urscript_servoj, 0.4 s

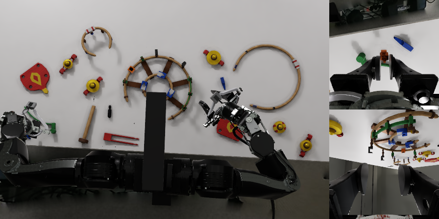R joints -1 54 -23 111 44 24 -28, 273 -147 160, 53 61 -59, -75 66 0, 50. L joints 6 -74 28 62 -67 -30 45, 128 474 52, 0 -1 -100, 15 99 -1, 15. Camera 10 -17 1560, 15 1 -99, 7 -100 0
servoj([-0.0250, 0.9421, -0.3952, 1.9362, 0.7757, 0.4110, -0.4969]) # right
rq_move(103) # right
servoj([0.1003, -1.2925, 0.4901, 1.0853, -1.1750, -0.5308, 0.7806]) # left
rq_move(208) # left

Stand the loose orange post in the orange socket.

rq_move(102) # right
servoj([0.1931, -1.4067, 0.4735, 1.1839, -1.2769, -0.4922, 0.7617]) # left
rq_move(255) # left
